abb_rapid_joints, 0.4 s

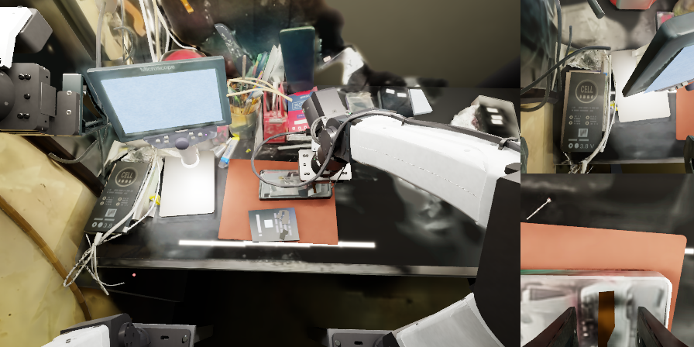R joints 19 103 65 -38 4 16, 350 -120 36, 26 1 -97, 5 -100 0, 38. L joints 13 77 98 -83 7 11, 280 272 302, 48 -1 -88, 0 -100 1, 98. Camera 58 2 556, 49 1 -87, 2 -100 0
T_ROB_R: MoveAbsJ [19.4,102.5,64.7,-38.0,4.2,16.2], vmax, fine, tool0;
T_ROB_R: g_MoveTo 38.2;
T_ROB_L: MoveAbsJ [12.8,77.1,97.9,-82.9,6.7,10.8], vmax, fine, tool0;
T_ROB_L: g_MoveTo 98.2;

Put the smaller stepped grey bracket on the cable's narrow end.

T_ROB_R: MoveAbsJ [30.6,90.6,59.4,-44.0,8.2,33.7], vmax, fine, tool0;
T_ROB_R: g_MoveTo 38.7;
